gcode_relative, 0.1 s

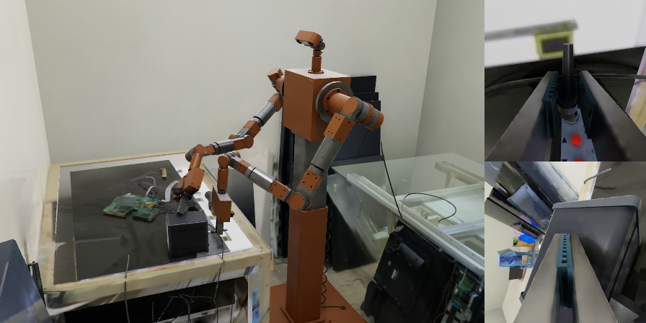R 646 183 148, 45 68 -57, 28 -72 -63, 0. L 498 188 42, 8 0 -100, 11 99 1, 16. Camera 945 1677 896, -32 -88 -34, -94 34 0

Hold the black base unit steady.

T2 G91 G1 X0.0 Y0.0 Z0.0 A0.0 B0.0 C0.0 S0.0
